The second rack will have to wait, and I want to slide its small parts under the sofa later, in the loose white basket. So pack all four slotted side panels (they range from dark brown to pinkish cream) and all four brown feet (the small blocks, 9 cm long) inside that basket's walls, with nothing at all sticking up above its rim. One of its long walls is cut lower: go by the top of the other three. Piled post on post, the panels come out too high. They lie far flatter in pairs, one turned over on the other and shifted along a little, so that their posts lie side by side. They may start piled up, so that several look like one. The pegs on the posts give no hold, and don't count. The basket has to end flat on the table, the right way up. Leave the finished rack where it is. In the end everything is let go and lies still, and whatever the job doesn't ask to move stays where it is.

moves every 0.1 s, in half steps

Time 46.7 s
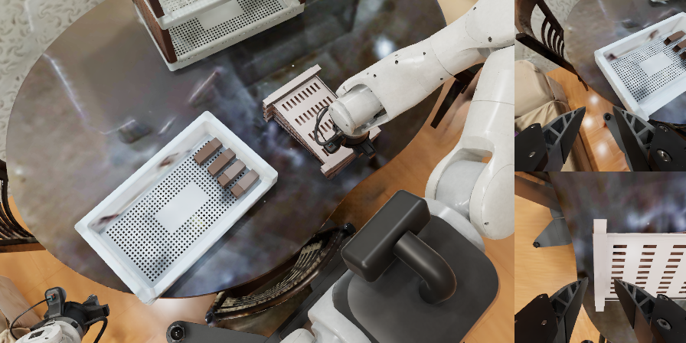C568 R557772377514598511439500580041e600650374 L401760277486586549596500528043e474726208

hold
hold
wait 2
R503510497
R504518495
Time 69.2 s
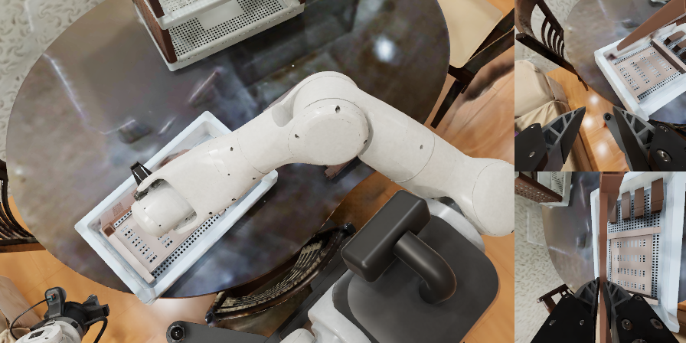C568 R436742336469584543558553438003e521645328 L401760277486586549596500528043e474726208

R503528500
R503528500
R502530501
R502530501
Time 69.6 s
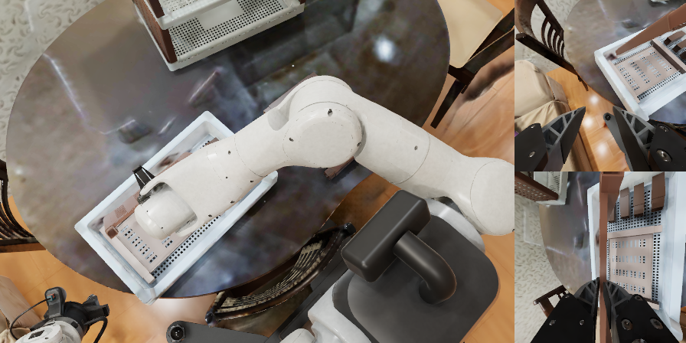C568 R437747336469584543558553438003e520648328 L401760277486586549596500528043e474726208

R502530501
R502530501
R502530501
R503530500
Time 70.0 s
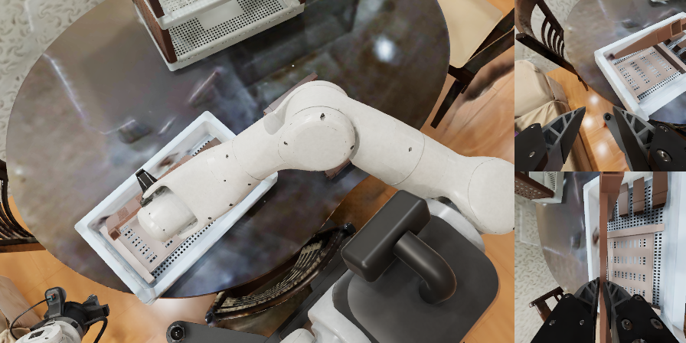C568 R437753337469584543558553438003e518652328 L401760277486586549596500528043e474726208

R503528500
R503528500
R502530501
R502530501
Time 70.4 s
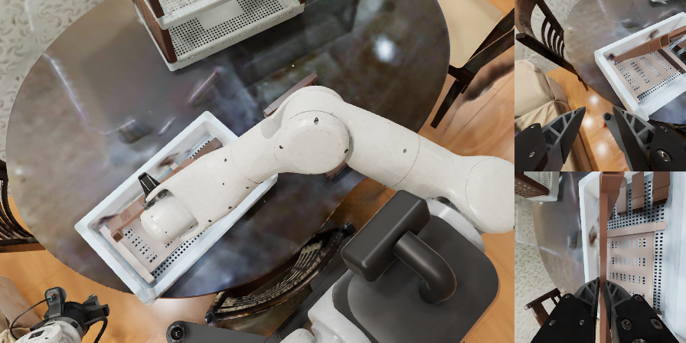C568 R437758337469585543558553438003e517655329 L401760277486586549596500528043e474726208

R502530501
R502528501
R503524500
R501518498e498520511
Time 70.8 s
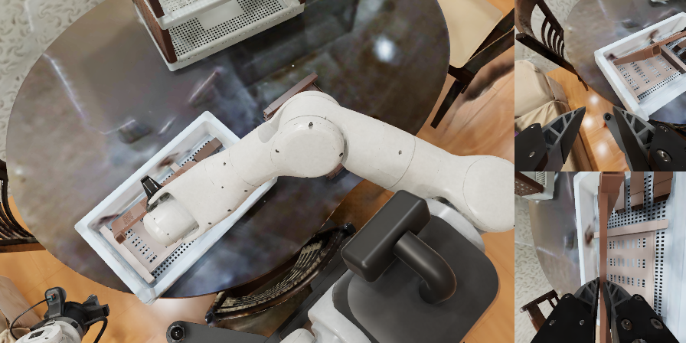C568 R437763337469584544558553438003e516659329 L401760277486586549596500528043e474726208

R508514494e501514517
R518516489499500502497
R522518487
R522518484497498500497
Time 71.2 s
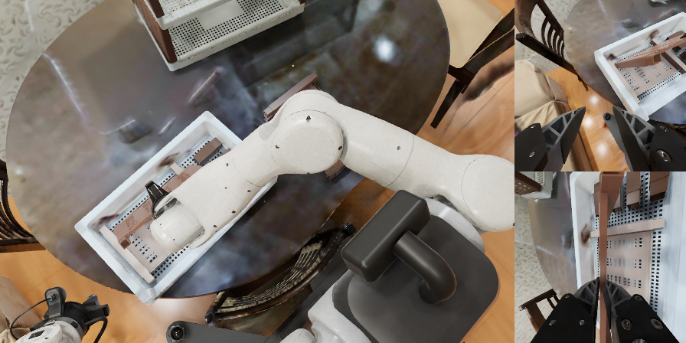C568 R439765335467584544558555439003e517661331 L401760277486586549596500528043e474726208

R522518484
R524522481496498499497
R526526483
R528530480494500498497
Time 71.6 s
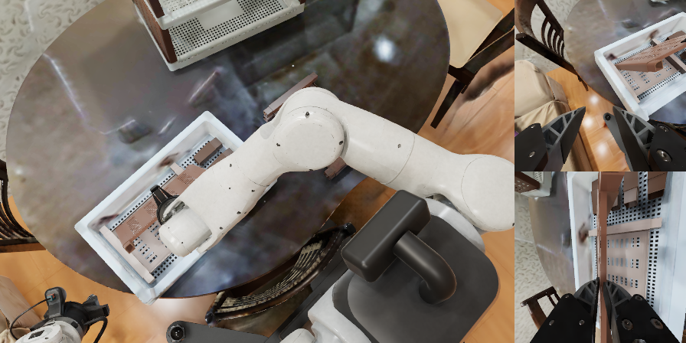C568 R441767333464583543557556440004e517661332 L401760277486586549596500528043e474726208

R531536477491500498497e503518518
R531536479494498498496e504520520
R530536481494498498495
R530536484495500496494
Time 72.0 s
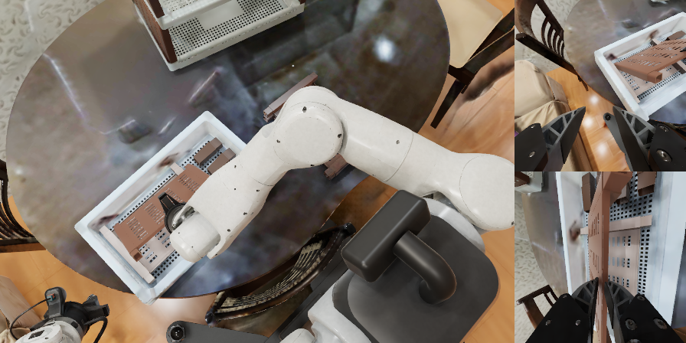C568 R444771330463583541558555440007e517663335 L401760277486586549596500528043e474726208

R527534487495500496493
R527536487
R525536490
R524538491497500497491
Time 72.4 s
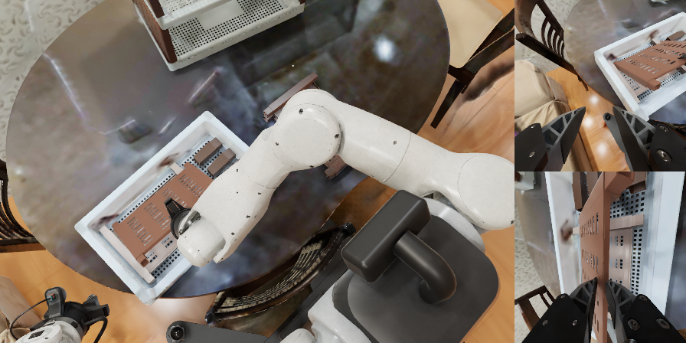C568 R446776328462584540558555440010e517666335 L401760277486586549596500528043e474726208

R524538491e502530515
R524538491498498496490e504532517
R522540493495498496490
R521538494
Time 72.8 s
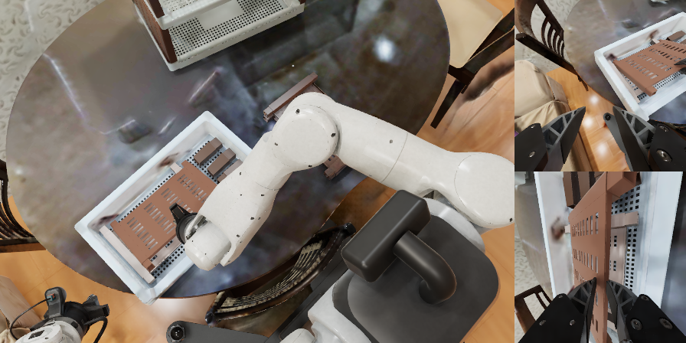C568 R448781326461584538559555441013e518671337 L401760277486586549596500528043e474726208

R521538497
R518538497
R515536498498498496490
R514536496e505532510
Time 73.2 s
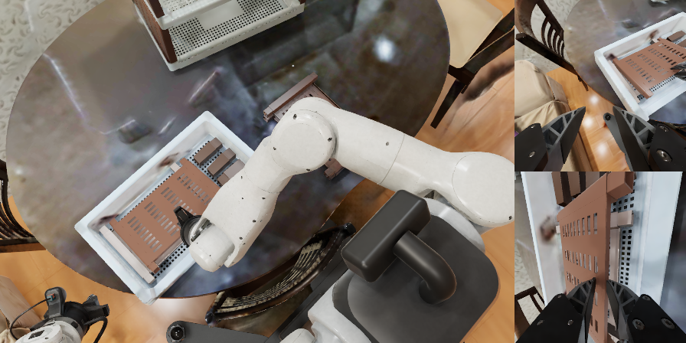C568 R450787326461584538560555441015e517675337 L401760277486586549596500528043e474726208

R514536496e506534511
R517538496
R514524499497500497515
R509512502498500499514
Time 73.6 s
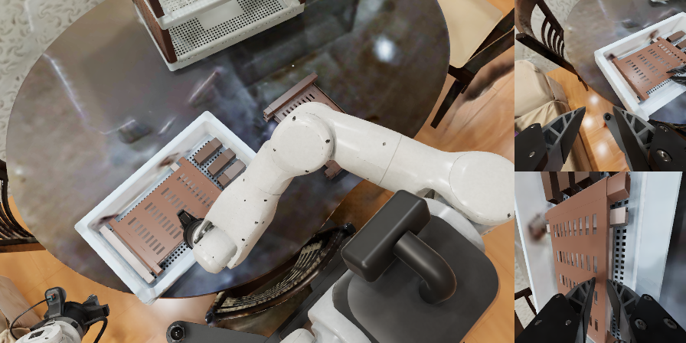C568 R451791326461584537561554441022e518679338 L401760277486586549596500528043e474726208

R506492502500500497526
R504478501501500498516
R502482501500502500508e505492512
R504482501e507492514
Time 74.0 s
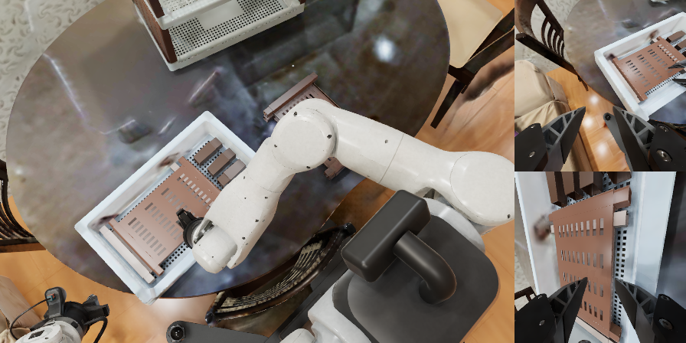C568 R451788325462585537561553441042e518677339 L401760277486586549596500528043e474726208

R508478499
R507472498
R504470501
R503470503
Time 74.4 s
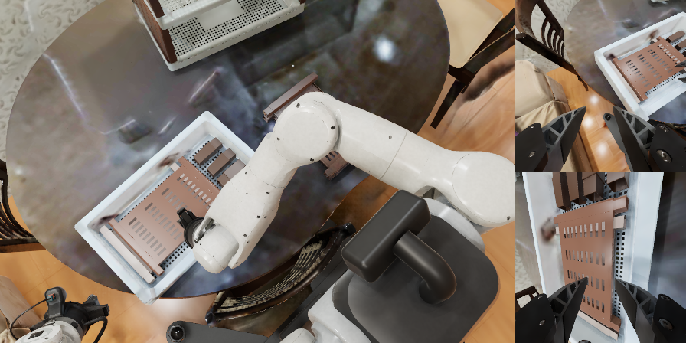C568 R453783324462585537561553441042e519674341 L401760277486586549596500528043e474726208

R503470503
R502470504
R502470504
R500470506e501464496
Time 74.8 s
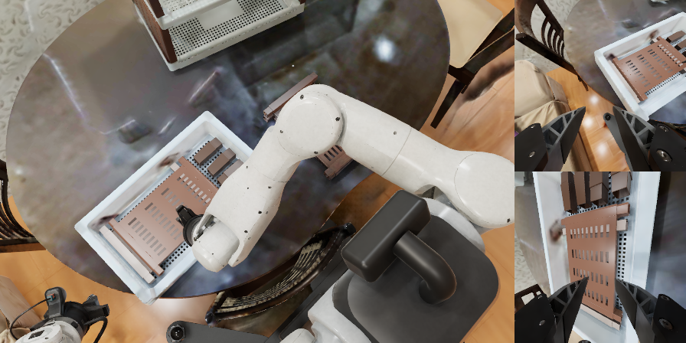C568 R453778324462585537561553441042e520670342 L401760277486586549596500528043e474726208

R500470506e501460493
R499480504
R500492500
hold
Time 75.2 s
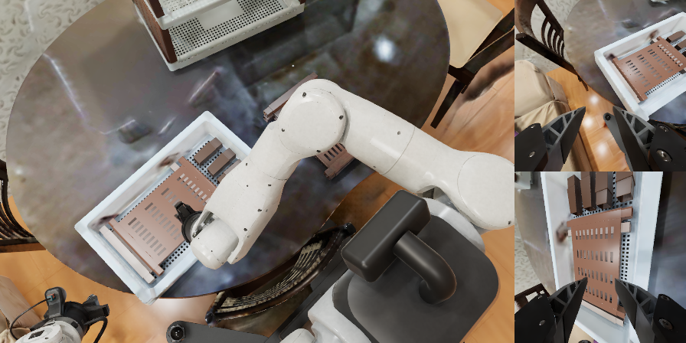C568 R452775325462584537560554441042e520666341 L401760277486586549596500528043e474726208

hold
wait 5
R500500506e502498504
R503502524495506496500e508498515
R508504552491514495500e516498530
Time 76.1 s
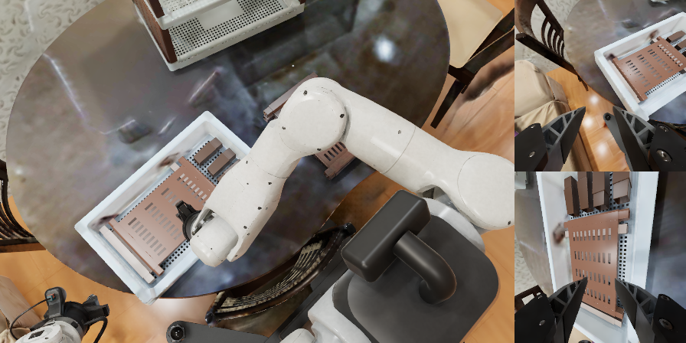C568 R453775325464586536561551439042e520665341 L401760277486586549596500528043e474726208

R511504584488524495500e527500545
R520506608485530493500e535500557
R530508627481536491500e546502566
R545510640477542490500e556504573
